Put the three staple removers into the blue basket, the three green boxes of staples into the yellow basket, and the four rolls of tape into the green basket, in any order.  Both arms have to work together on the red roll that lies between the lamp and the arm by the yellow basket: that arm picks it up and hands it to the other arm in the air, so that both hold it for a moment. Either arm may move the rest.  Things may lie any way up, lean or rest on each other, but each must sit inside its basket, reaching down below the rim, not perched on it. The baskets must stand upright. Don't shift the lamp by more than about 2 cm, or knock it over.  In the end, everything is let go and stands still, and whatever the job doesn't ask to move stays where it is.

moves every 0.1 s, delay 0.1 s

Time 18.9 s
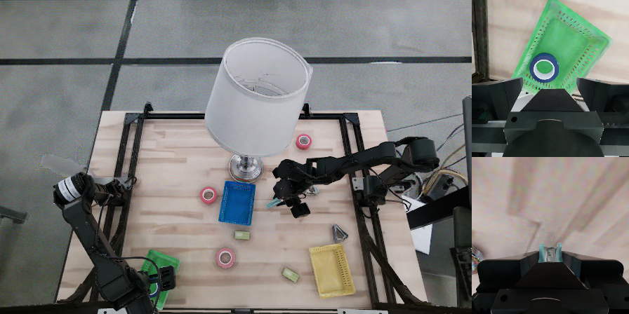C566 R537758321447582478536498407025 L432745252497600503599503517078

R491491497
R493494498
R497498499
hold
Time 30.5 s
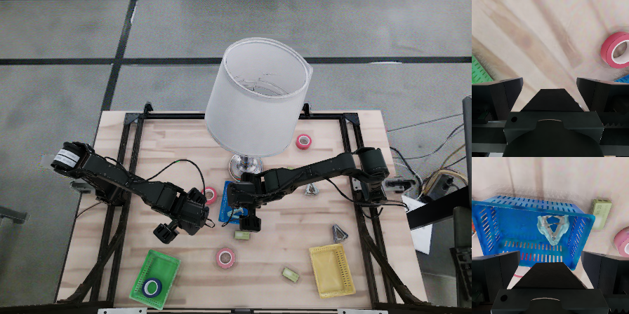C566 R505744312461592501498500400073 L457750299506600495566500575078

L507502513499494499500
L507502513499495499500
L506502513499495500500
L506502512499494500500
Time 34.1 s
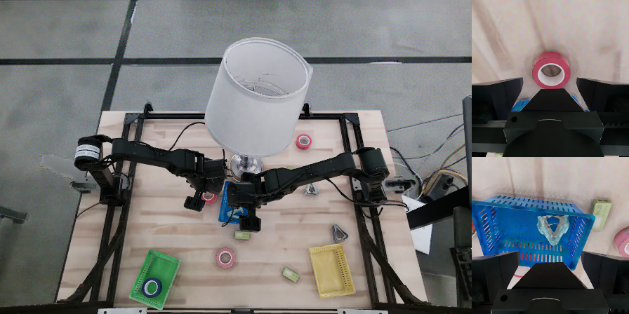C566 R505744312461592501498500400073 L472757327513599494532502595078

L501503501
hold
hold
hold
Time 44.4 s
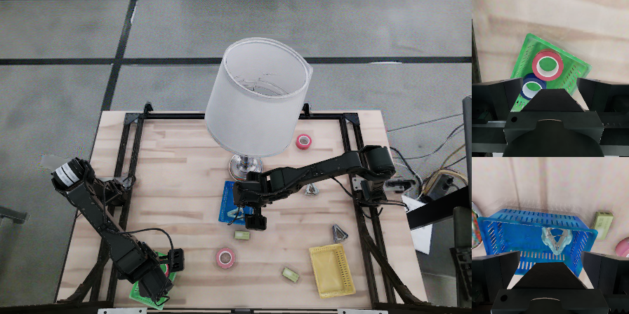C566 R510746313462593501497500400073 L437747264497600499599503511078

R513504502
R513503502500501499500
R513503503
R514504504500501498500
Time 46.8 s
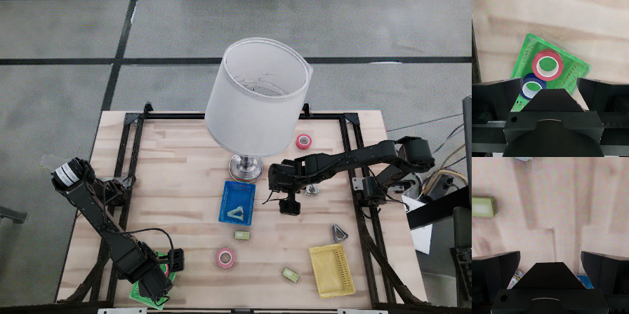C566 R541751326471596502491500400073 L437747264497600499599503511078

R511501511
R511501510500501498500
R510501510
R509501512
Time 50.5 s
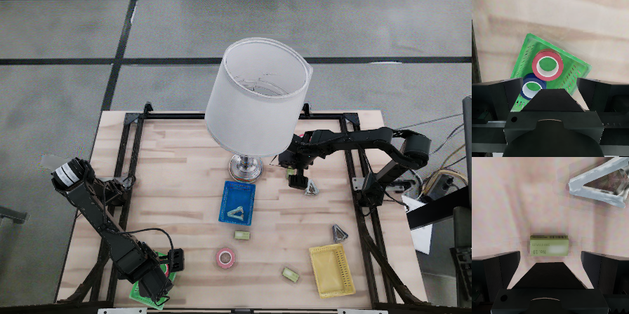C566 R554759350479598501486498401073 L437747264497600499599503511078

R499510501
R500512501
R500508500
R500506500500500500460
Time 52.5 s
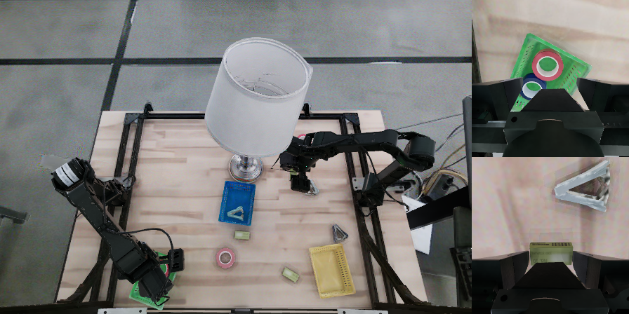C566 R555756346480598500487498401051 L437747264497600499599503511078

hold
R501498494
R503498489
R504498486
R505498486500499500490
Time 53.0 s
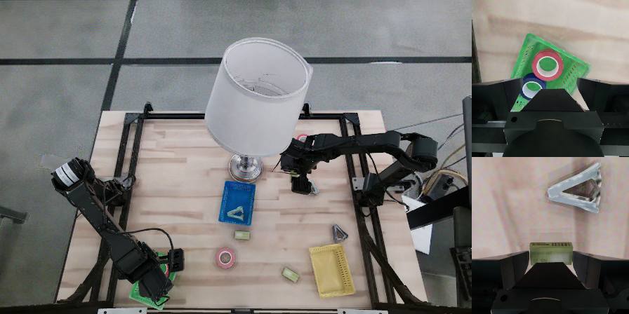C566 R555756344480598501487498401051 L437747264497600499599503511078

R504497486
R504497486
R504497488500499500490
R504497488
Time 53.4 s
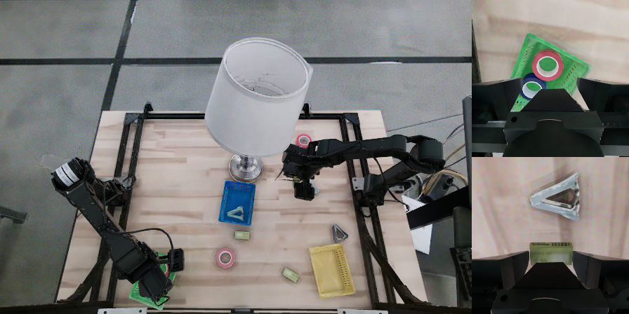C566 R557755338480598500488498401051 L437747264497600499599503511078

R504497487500499500490
R505497486500498500490
R504497486
R504498487
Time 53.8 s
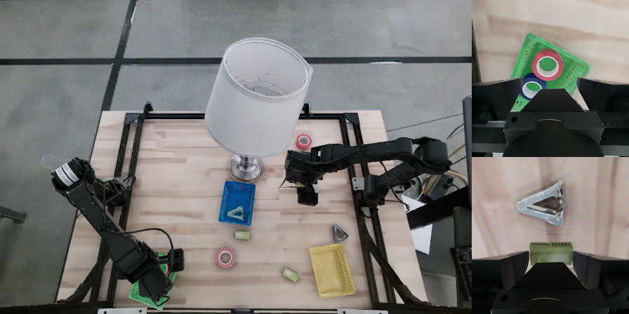C566 R558753333480598500491498400051 L437747264497600499599503511078

R504497487500499500490
R505497486
R505497486500499500490
R505497486500499500490
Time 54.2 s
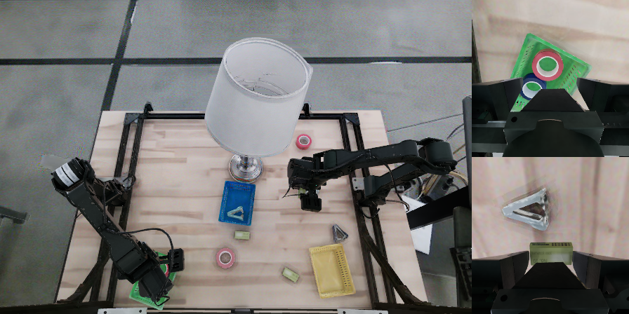C566 R560752328480598500493499400051 L437747264497600499599503511078

R504497487
R504497487500499500490
R504497486500498500490
R505497486
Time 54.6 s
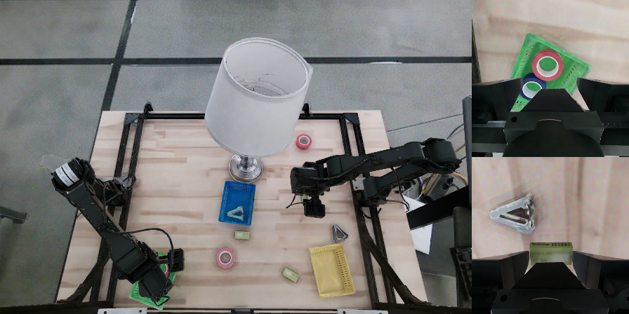C566 R562751323480598500494499400051 L437747264497600499599503511078

R504497487
R504497487500499501490
R504497487
R505497486500499500490
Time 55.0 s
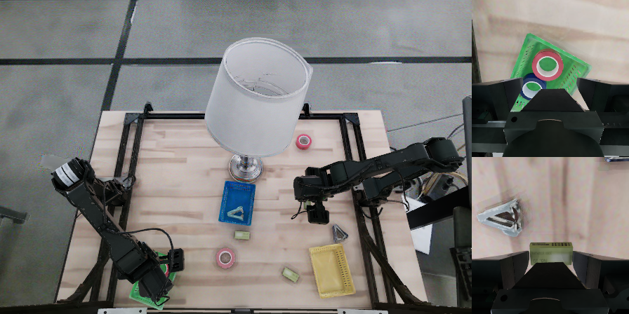C566 R563750317480598500496499400051 L437747264497600499599503511078

R504497486500499500490
R504496486500498500490
R504496487
R504496487
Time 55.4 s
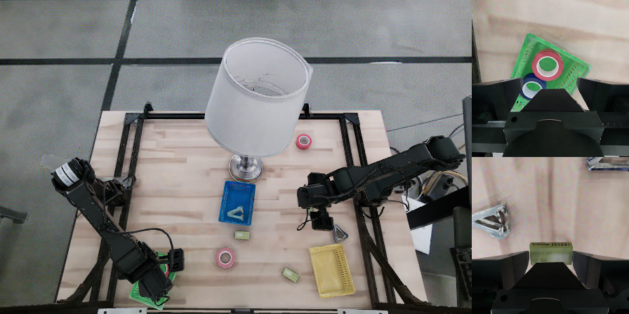C566 R565749312480598500498500400051 L437747264497600499599503511078

R503497486500499500490
R504497486
R504497486500498500490
R503497487
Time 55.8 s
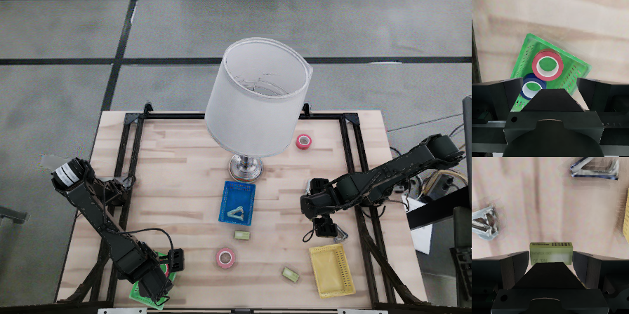C566 R567748306480598500500500400051 L437747264497600499599503511078

R503496486
R504497486500499500490
R505497486
R504497486500498500490
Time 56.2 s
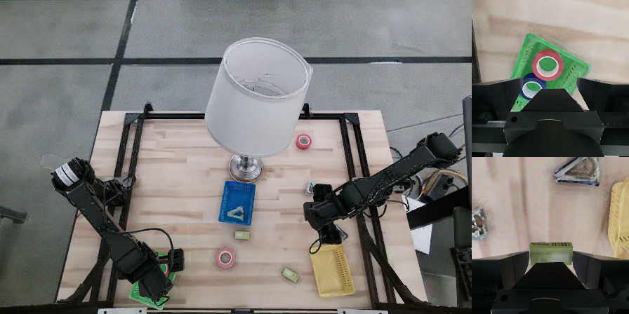C566 R568746301480598500502500400051 L437747264497600499599503511078

R503497487
R504497486
R504497487500499500490
R504497486
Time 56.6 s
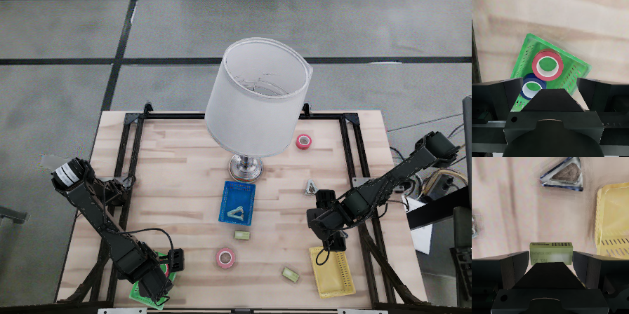C566 R570745296480598500503500400051 L437747264497600499599503511078

R504497486500499500490
R504497486
R504498487500499500490
R503498486500498501490
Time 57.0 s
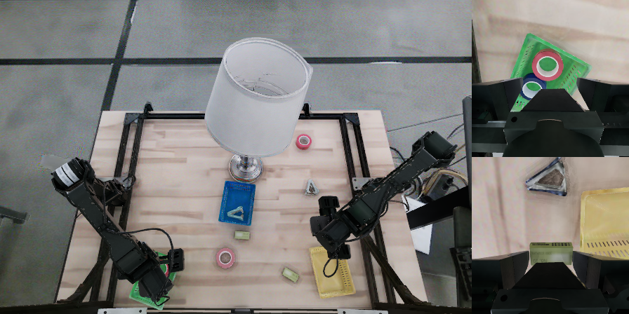C566 R571744290480598500505501400051 L437747264497600499599503511078

R504498486
R504497485500499500490
R504498487
R504498487500498500490
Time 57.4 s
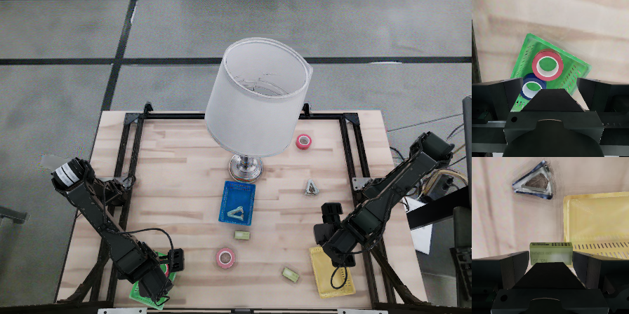C566 R573743285480598500507501400051 L437747264497600499599503511078

R504498486
R504498485
R504499486500499500490
R504499487
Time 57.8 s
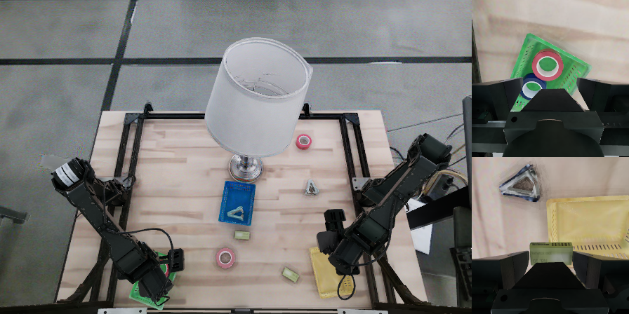C566 R575743279480598499509501400051 L437747264497600499599503511078

R503500487
R504501486500498500490
R504502485
R504501486
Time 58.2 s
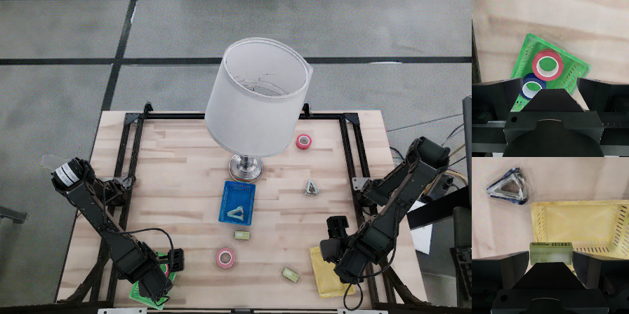C566 R576743274480598499511502401051 L437747264497600499599503511078

R504501486500499500490
R503505488
R503509490
R502510490500499500490
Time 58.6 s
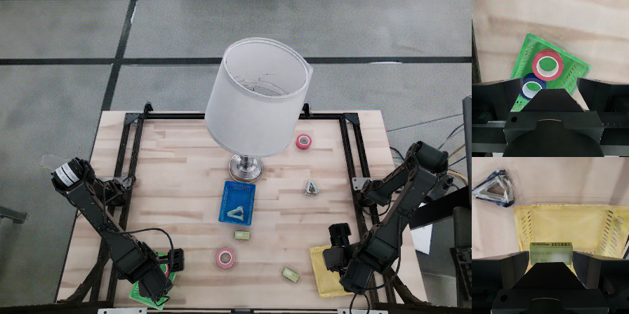C566 R578745269480598499513502401051 L437747264497600499599503511078

R503511490
R503509492
R501511497
R500513499
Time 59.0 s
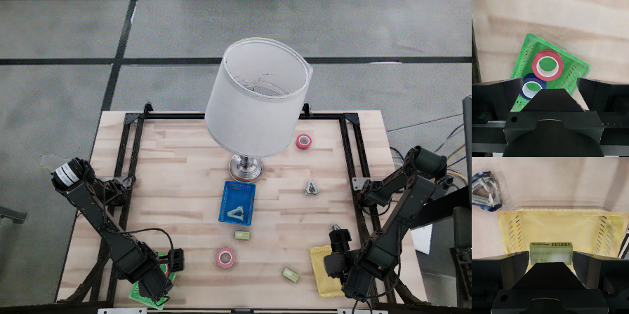C566 R579749266480598499514502401051 L437747264497600499599503511078

R500515500
R500515500
R500514500
R500514500
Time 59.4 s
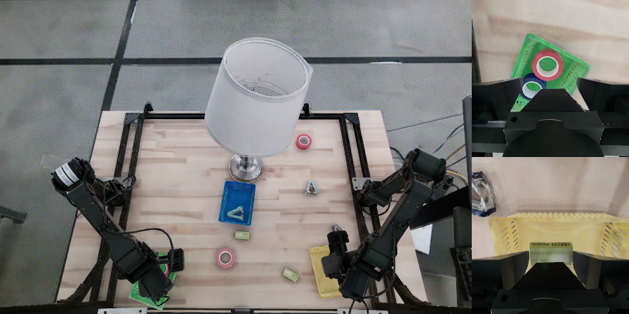C566 R578754266480598499514502401051 L437747264497600499599503511078

R500514499
R500515500
R500512500
R500510500
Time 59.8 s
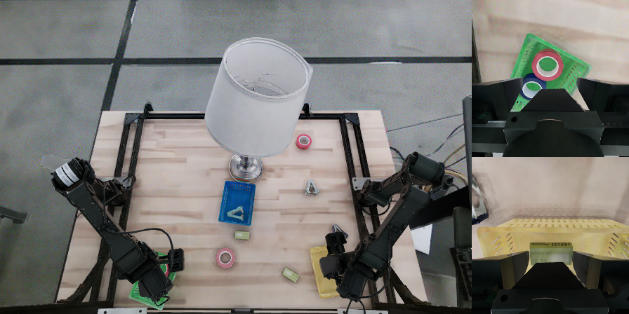C566 R579760266480598499514502401051 L437747264497600499599503511078

R499511500
R500508500500499500514
R500502500499500500511
R500494500500500500510
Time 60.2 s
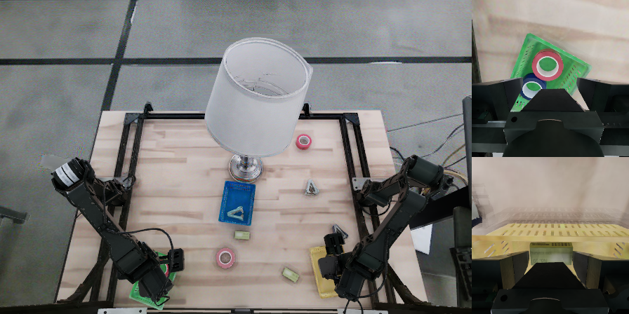C566 R578763265480598499514502401056 L437747264497600499599503511078

R500488501
R500485500
R500485500
R500485500
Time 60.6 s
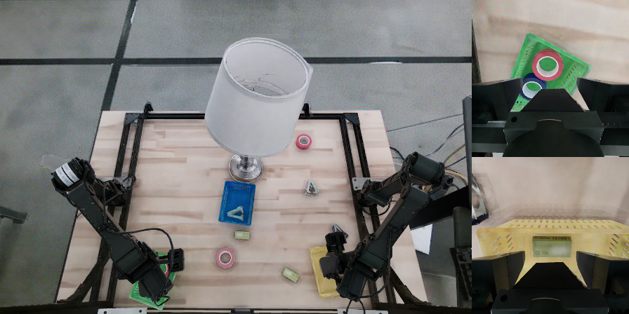C566 R579759266480598499514502401062 L437747264497600499599503511078

R500484500
R500484500
R500488500
R499489500499500500487
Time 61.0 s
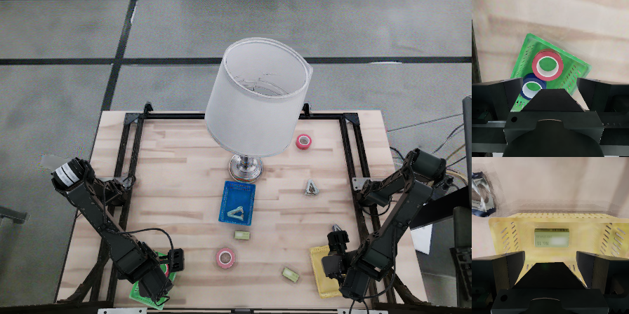C566 R579753266480598499514502401062 L437747264497600499599503511078

R497487499499500500487
R496485500500500500492
R497491500
R499496500
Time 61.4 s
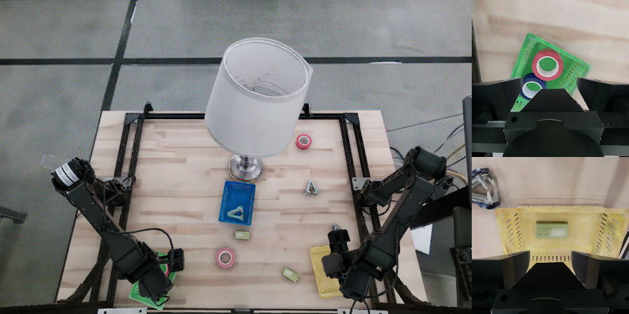C566 R577748265480598499514502401049 L437747264497600499599503511078

hold
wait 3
L509502500498494499500
L535504501494480496500
L566506507489463493500
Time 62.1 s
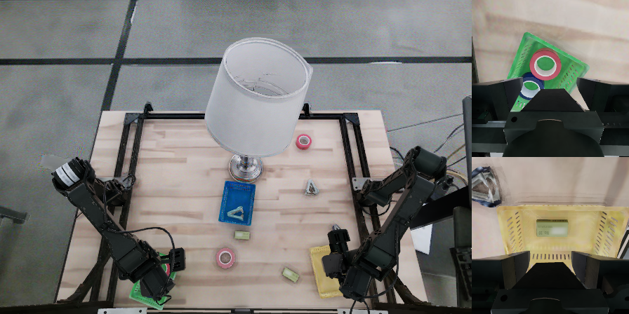C566 R577748265480598499514502401049 L440747264499600497599502517078

L587506518486452490500
L592505529485449489500
L580503535486456491500
L553501527490471494500
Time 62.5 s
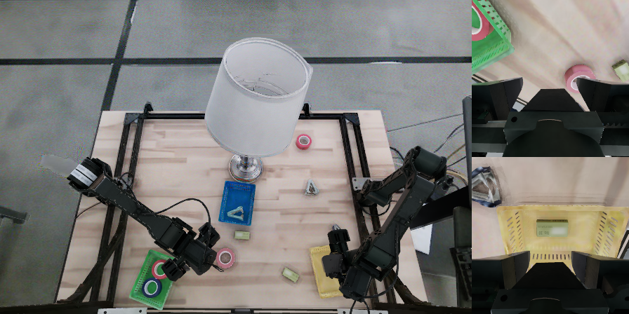C566 R577748265480598499514502401049 L473750271519597484569499572078

L521501512496489497500
L503501501
L499501499
hold
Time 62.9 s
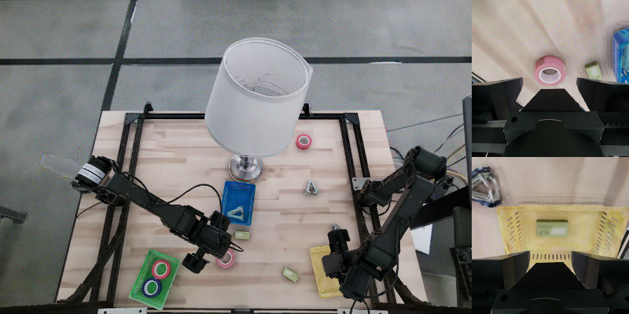C566 R577748265480598499514502401049 L482750276526595482555501583078

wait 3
L501502500
L503504499
L505509497
L506511496
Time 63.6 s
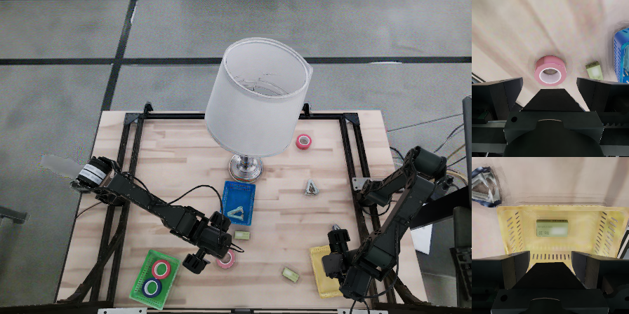C566 R577748265480598499514502401049 L483751275526595482555501583078

L507512496
L507512495
L507512496
L506512496
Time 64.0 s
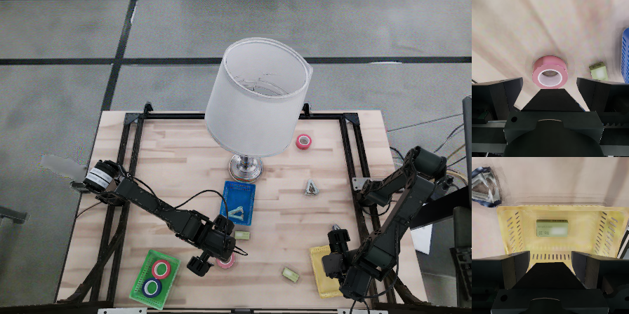C566 R577748265480598499514502401049 L486756274526595482555501583078

L506512496
L507512496
L507513496
L506512495
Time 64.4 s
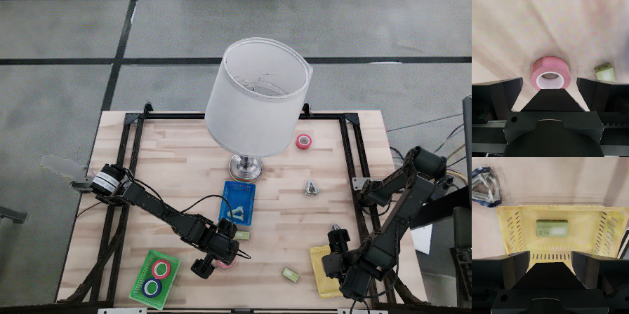C566 R577748265480598499514502401049 L488761272525595482556501583078

L504507497
L504505497500500500460
L504506498500499500460
L502505499500499500460
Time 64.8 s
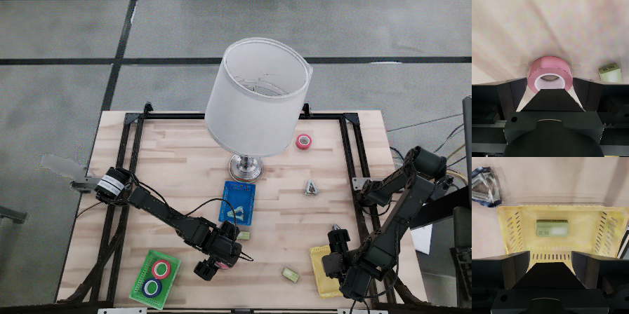C566 R577748265480598499514502401049 L490764271525595482556501583063

L500503499500500500460
L500502500500500501460
L500502500500500501460
L499500500
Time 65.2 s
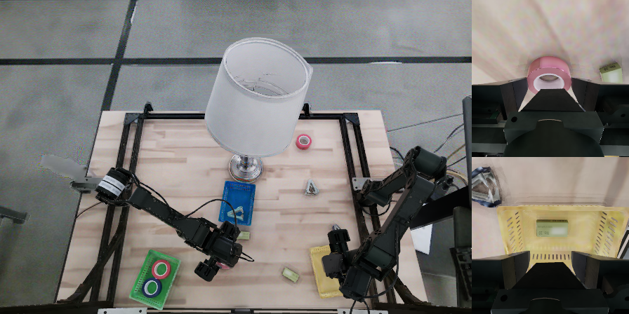C566 R577748265480598499514502401049 L490764271526595482555501583061

L498499501
L496495502
L494492503
L494490502
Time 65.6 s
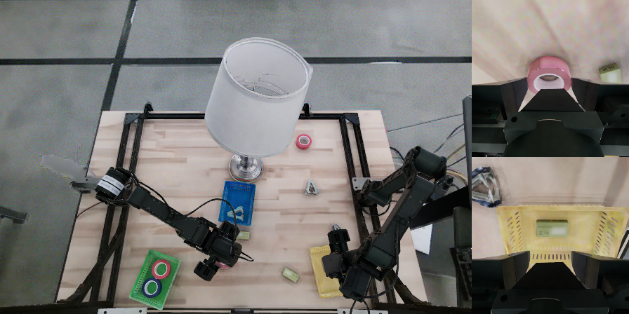C566 R577748265480598499514502401049 L489763271525595482555501583061

L494490501
L493490499
L493489498
L495491498
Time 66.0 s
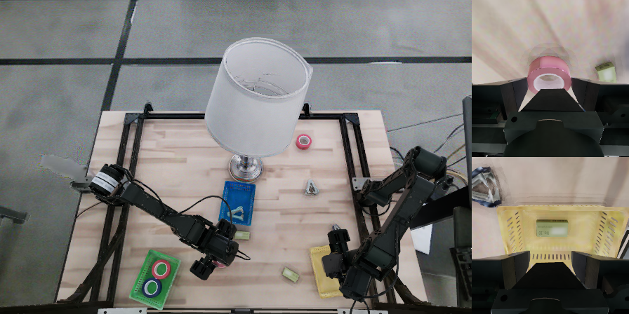C566 R577748265480598499514502401049 L487759271525595482555501583061

L496494498
L498497499
L499498499
hold
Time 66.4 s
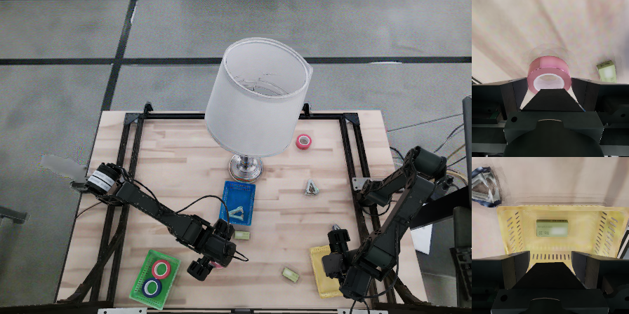C566 R577748265480598499514502401049 L485756271525595482555501583061

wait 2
L490496490500506500490
L461487468501521500490
L424476448501539500490
L396471443500552501490
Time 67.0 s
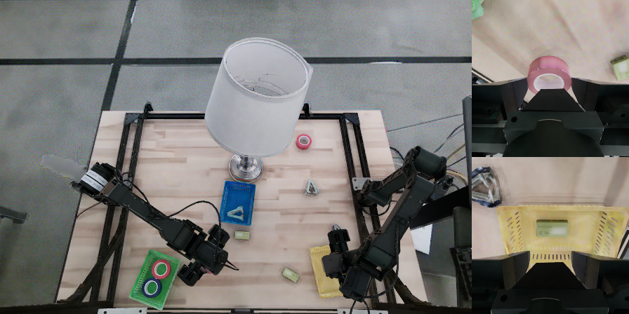C566 R577748265480598499514502401049 L475753263522595478570500572061

L388472455499555501490
L400478473499547500490
L434487489499531500490
L472495497500513500490
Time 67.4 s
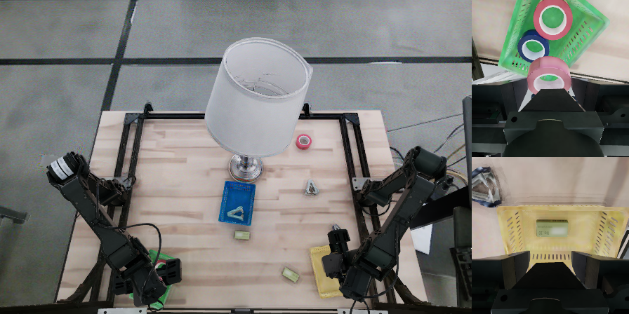C566 R577748265480598499514502401049 L435742248502595469599502512061

L495499500
hold
hold
hold
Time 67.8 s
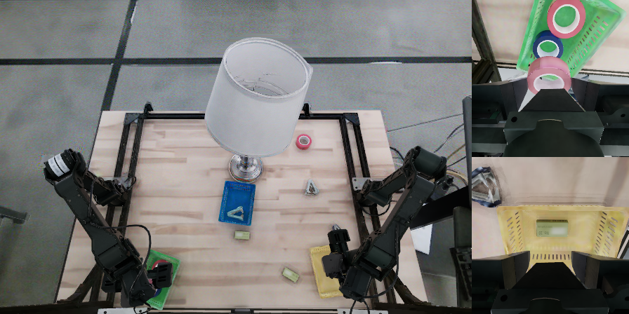C566 R577748265480598499514502401049 L431741248500595469600502505061

hold
L500503500
L500506500
L500511500
L500514500
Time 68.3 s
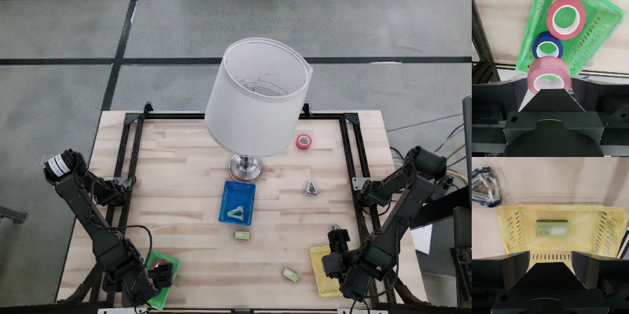C566 R577748265480598499514502401049 L431743248500595469600502505061

L500515499
L499515499
L500515500
L500515500
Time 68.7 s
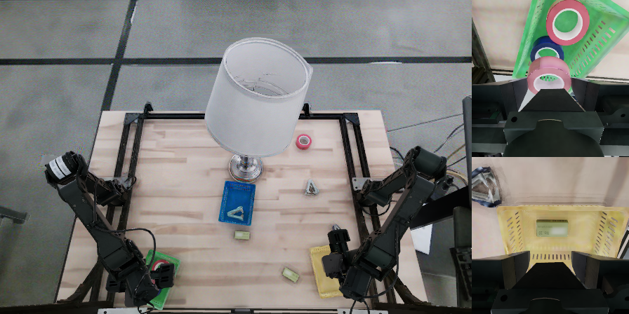C566 R577748265480598499514502401049 L431749248500595469600502505061

L500515500
L500515500
L500512500
L500510499
